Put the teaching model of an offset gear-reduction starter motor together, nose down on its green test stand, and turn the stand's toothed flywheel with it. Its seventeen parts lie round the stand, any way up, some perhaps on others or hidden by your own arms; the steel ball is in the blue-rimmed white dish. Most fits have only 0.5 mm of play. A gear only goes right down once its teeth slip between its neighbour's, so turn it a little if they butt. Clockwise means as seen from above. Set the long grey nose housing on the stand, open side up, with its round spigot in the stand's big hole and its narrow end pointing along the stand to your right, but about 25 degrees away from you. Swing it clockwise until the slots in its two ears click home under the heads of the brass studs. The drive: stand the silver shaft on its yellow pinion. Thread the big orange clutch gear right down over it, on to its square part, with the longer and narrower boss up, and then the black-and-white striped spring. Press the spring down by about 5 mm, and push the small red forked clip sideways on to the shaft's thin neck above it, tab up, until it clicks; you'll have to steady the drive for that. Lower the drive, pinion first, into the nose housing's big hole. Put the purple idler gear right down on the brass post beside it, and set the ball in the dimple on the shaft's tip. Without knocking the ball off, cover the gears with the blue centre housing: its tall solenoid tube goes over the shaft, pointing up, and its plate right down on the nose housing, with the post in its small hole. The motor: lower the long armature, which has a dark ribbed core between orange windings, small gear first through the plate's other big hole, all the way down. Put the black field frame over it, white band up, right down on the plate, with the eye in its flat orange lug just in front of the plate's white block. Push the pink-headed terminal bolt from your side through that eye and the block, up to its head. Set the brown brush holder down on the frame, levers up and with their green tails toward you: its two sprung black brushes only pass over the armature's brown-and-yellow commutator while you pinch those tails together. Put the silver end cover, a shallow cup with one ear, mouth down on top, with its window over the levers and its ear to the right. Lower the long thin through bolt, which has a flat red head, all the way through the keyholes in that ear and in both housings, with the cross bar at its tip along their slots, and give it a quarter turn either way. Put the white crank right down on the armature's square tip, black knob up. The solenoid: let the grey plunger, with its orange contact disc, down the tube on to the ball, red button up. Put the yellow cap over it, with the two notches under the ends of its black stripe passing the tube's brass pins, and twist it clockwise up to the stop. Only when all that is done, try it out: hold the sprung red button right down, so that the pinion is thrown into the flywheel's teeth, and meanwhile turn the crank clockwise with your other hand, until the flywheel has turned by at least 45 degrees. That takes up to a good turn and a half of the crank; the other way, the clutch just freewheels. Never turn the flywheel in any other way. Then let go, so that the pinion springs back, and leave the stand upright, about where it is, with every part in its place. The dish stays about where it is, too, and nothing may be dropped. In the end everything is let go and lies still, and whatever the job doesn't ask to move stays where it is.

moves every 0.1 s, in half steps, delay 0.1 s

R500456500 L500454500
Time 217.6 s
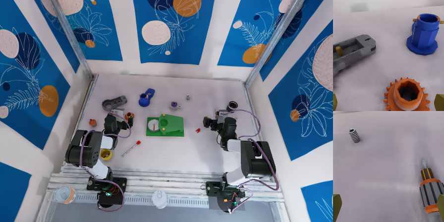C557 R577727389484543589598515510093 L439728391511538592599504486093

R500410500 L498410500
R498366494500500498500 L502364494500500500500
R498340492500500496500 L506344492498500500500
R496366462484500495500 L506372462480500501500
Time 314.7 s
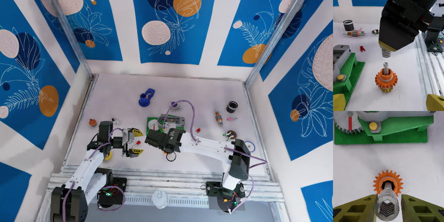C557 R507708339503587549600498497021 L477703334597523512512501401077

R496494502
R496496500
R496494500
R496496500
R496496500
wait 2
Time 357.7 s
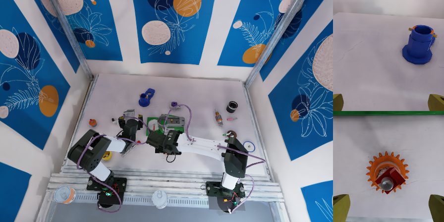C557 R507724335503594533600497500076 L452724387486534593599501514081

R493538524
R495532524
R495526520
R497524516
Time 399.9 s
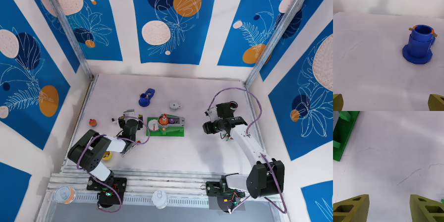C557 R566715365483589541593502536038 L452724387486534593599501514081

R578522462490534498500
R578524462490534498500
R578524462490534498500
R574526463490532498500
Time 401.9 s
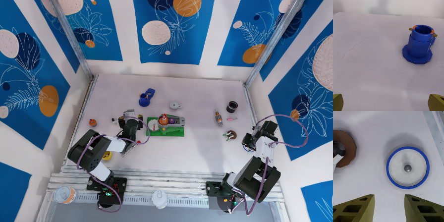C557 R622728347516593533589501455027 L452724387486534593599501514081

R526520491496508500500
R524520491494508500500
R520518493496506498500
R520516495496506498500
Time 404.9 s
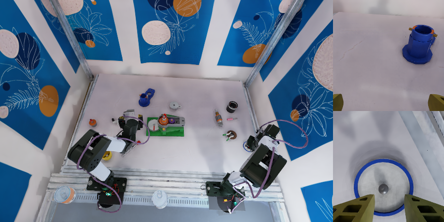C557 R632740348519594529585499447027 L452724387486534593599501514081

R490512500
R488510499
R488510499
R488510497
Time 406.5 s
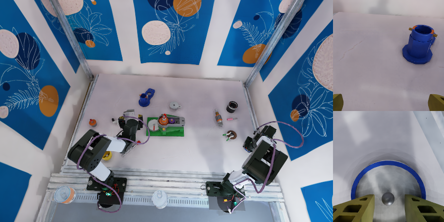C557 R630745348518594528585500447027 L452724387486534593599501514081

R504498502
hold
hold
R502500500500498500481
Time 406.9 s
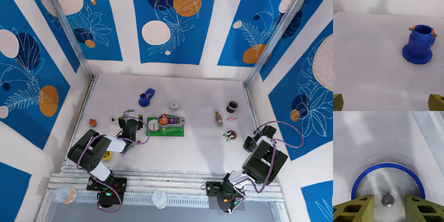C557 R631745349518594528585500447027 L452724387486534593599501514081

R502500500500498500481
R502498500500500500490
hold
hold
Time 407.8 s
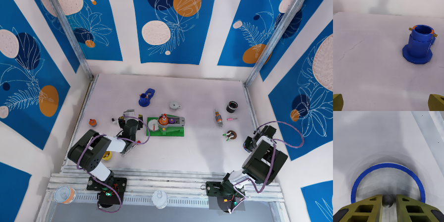C557 R631745349518594528585500447011 L452724387486534593599501514081

R488478491494500504500
R473460479488500509500
R454432490492506508500
R434412505498512504500
R419418514502512504500
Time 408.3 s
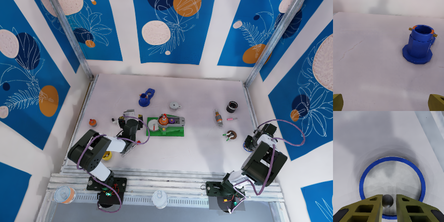C557 R628740349516595526585500448011 L452724387486534593599501514081

R414436508500514504500
R414454500496516506500
R416458498496516506500
R420454504498514504500
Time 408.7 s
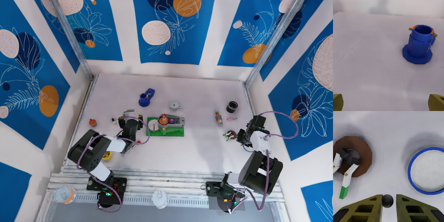C557 R613731353514595527585502448011 L452724387486534593599501514081

R422450506500514504500
R450460498500514502500
R450462496500514502500
R444460499500514500500
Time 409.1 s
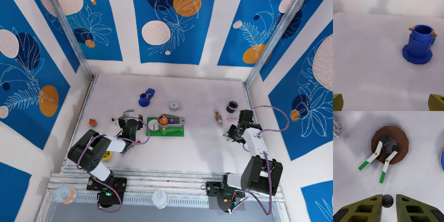C557 R601727356513596527584504446011 L452724387486534593599501514081

R426452507502510500500
R448460502502510500500
R452464500500512502500
R448466498498512502500
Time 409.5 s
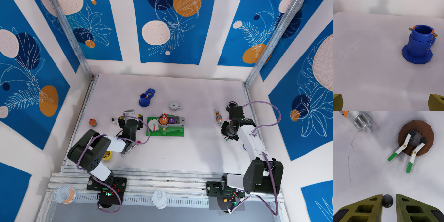C557 R590722359511595529585506447011 L452724387486534593599501514081

R428462507498508502500
R448472502498508500500
R452478500496510500500
R448476498496510500500
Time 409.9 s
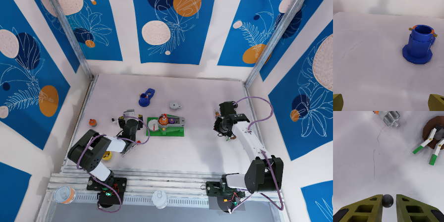C557 R579717362509595530585509447011 L452724387486534593599501514081

R430470507498508500500
R450474504498508500500
R452478502498510498500
R448480500496510498500
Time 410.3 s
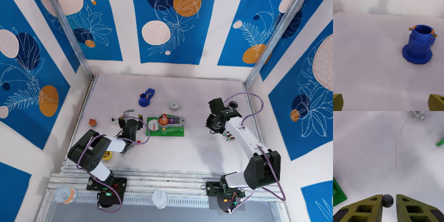C557 R568714365507595530584511447011 L452724387486534593599501514081

R430476505496506498500
R450478502498506498500
R454480502498508498500
R450480502496508498500
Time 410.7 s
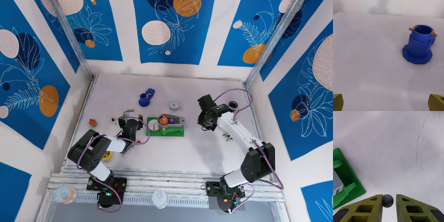C557 R557711368505595531585512449011 L452724387486534593599501514081

R432478507496506498500
R450484502496506498500
R452486498496506496500
R450486500496508496500
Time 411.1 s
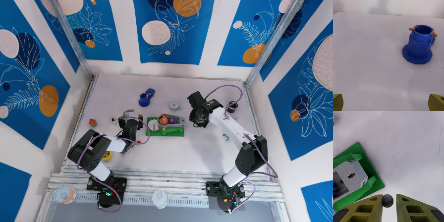C557 R545709371503595530585514449011 L452724387486534593599501514081

R432482505498506496500
R452488500498506496500
R456488498496506496500
R454486500496506494500
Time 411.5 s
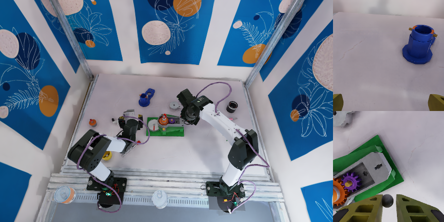C557 R533707373501595530585516449011 L452724387486534593599501514081

R436484507496504494500
R454492498496504494500
R460494496496504494500
R462490496496504492500
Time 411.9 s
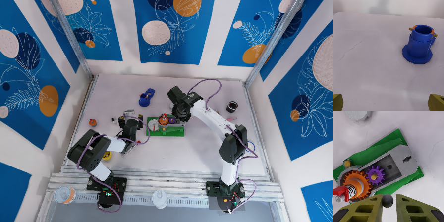C557 R522705376499595530585517450011 L452724387486534593599501514081

R442484505498504494500
R440488503496502494500
R466496496494502492500
R480504493494504492500
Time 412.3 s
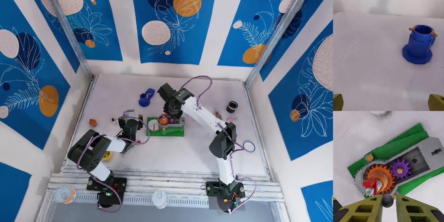C557 R509703380496595532585520451011 L452724387486534593599501514081

R486506491496504492500
R480506493498502494500
R480508493498502494500
R486508495498502492500
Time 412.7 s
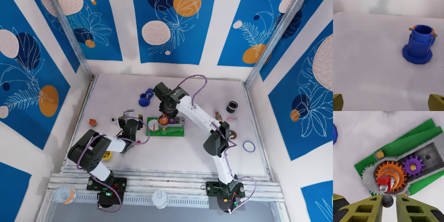C557 R505703380495595532585521451011 L452724387486534593599501514081

R490506494498504492500
R494506492498502492500
R496506490498502492500
R498506492498502492500
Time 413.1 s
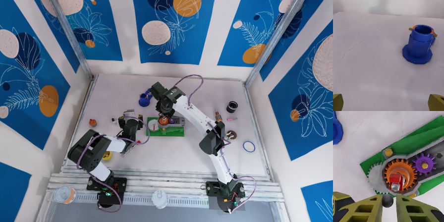C557 R501704381494595532585522452011 L452724387486534593599501514081

R496506494498502492500
R502508492498502492500
R507508488496504492500
R511506485496504490500
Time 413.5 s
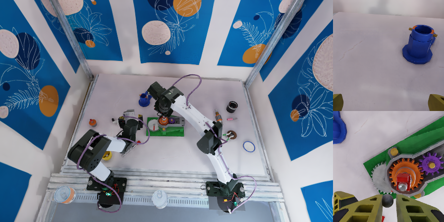C557 R499704382494594533585522452011 L452724387486534593599501514081

R511506487496504490500
R509506488498502492500
R509506488498502492500
R509506488498502492500
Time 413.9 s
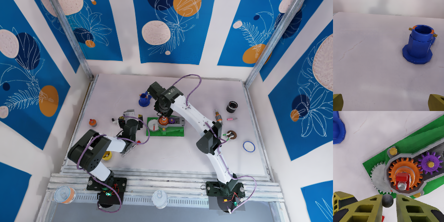C557 R499704382494594532584522451011 L452724387486534593599501514081

R512506491498502492500
R510506496
R506504498
hold
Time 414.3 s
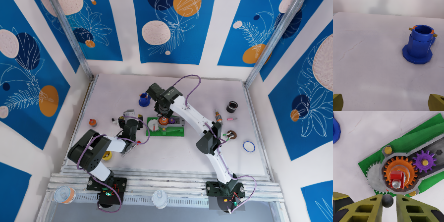C557 R500704381498595532585519450011 L452724387486534593599501514081

hold
hold
hold
hold
hold
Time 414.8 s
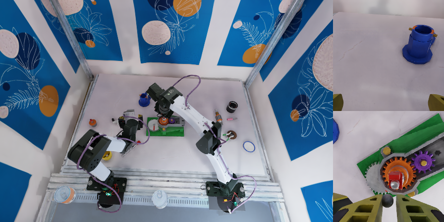C557 R500704381498595531585518450011 L452724387486534593599501514081

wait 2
R500512500496500498500
R502524500494500496500
R502532500492500494500
R504532500492500494500
R502530502492500496500
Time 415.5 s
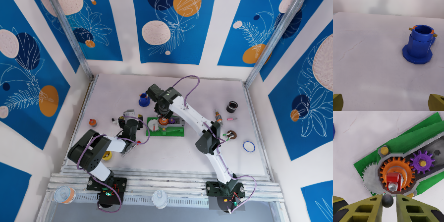C557 R500707380500595530585516450011 L452724387486534593599501514081

R502526502
R502522502
R502522502
R498518506
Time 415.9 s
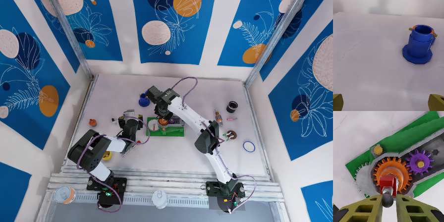C557 R501711380504596527586511449011 L452724387486534593599501514081

R492508510502500508500
R491494514505500512500
R489486515507500512500
R489482515507500512500
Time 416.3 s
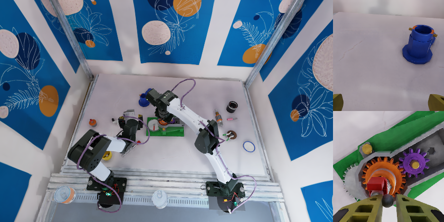C557 R503716378507597524586506449011 L452724387486534593599501514081

R489478515507500512500
R489478515507500512500
R491478512507500512500
R488480511507500512500
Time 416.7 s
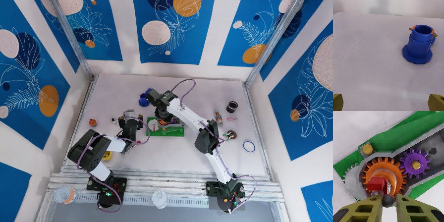C557 R502716379506597524586507449011 L452724387486534593599501514081

R488482509504500510500
R494488504502500506500
R496494504
R496494504
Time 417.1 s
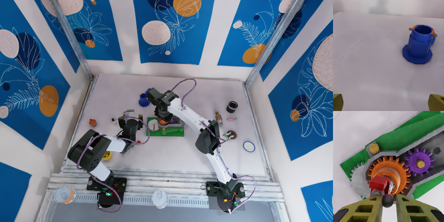C557 R501714379503597525586510449011 L452724387486534593599501514081

R496494506
R498494506
R498494506
R498494506
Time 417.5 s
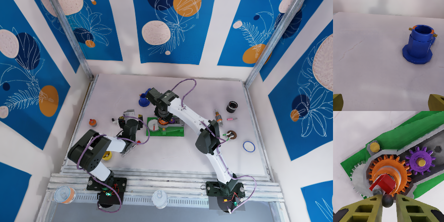C557 R501714379502597525586511449011 L452724387486534593599501514081

R500494506
R500494506
R502498504
R502500504
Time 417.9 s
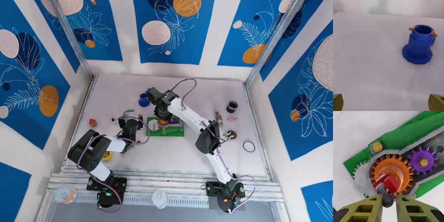C557 R500713379501597526585513450011 L452724387486534593599501514081

R506502500
R510504496
R512508491496500494500
R510508490496498494500
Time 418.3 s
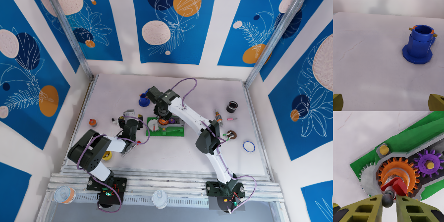C557 R499712381499596528585516449011 L452724387486534593599501514081

R510506490496498494500
R508506490496498494500
R507506488498498494500
R507508486498498494500
R507508486498498494500
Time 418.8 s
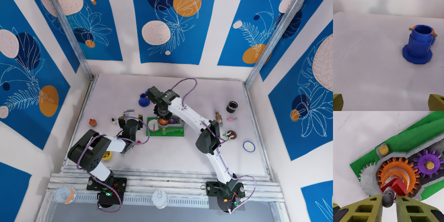C557 R500713381500596527585515449011 L452724387486534593599501514081

R506502490
R504504492
R502504492
R502502494
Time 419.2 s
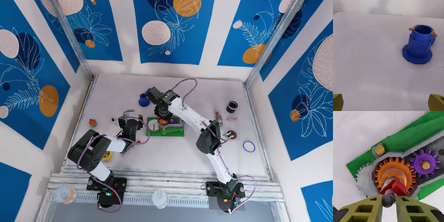C557 R500713380501596527585514449011 L452724387486534593599501514081

R502502496
R502502496
R502502496
hold
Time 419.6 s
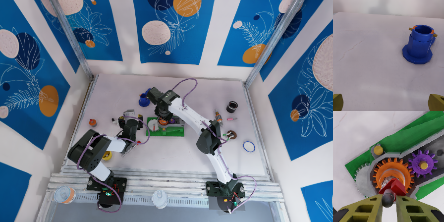C557 R501713380501596527585513449011 L452724387486534593599501514081

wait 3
R498502498
R496502498
R496502498
R496502498
hold
hold
R500502500
R500502498
R500502498500500500537
R500502498500500500537
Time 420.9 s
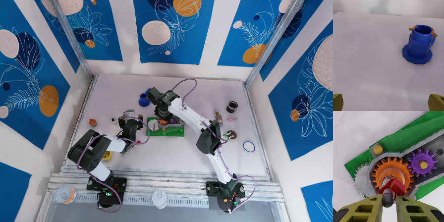C557 R501713380501596527585513450025 L452724387486534593599501514081

R502502500500500500522
hold
hold
hold
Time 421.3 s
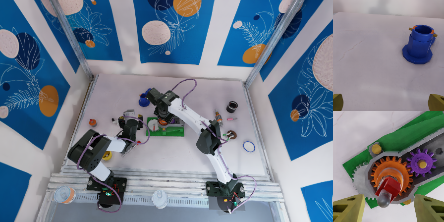C557 R501714379502596527586512450047 L452724387486534593599501514081

R498496502
R498496502
R498494502
R498494502
R496492504
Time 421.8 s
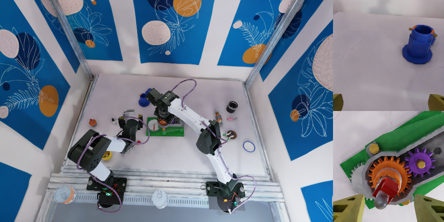C557 R501715379503596526586511450047 L452724387486534593599501514081

R496492504
R496492504
R496492504
R498492502
R498494502
R498496502
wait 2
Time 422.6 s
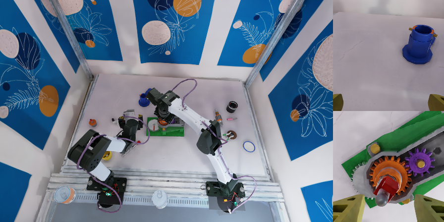C557 R501714379502596527586512450047 L452724387486534593599501514081

hold
R502488494 L513508521492514502500
R505474488 L524518543482528505500
R501446482504500504500 L535526560474538505500
R495418478508500508500 L545532564470546507500
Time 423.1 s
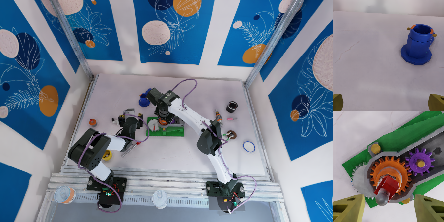C557 R501713379501596527586513450047 L452725391490537592599502510081

R499430476506500506500 L542534538474540507500
R507458478 L540536540472542507506
R515492483496504494500 L536536550470542507506
R514508489494504492500 L533528575470542505506
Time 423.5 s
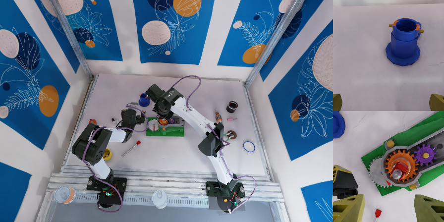C557 R499701378495594533586521453047 L457728401505548588600504492087

R512510489494504494500 L531522573474540505500
R510512492496504494500 L529524557476538505500
R508512494496504494500 L523528527480530503500
R506512496496504496500 L521528519480526503500
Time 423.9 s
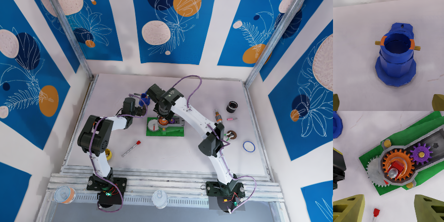C557 R500701377496595532585520452047 L460728413516554583598504479089

R504510496 L517524519482522503500
R500510498 L515516527486520503500
R498510500 L513512525488518503500
R498508500 L511514520490516500500
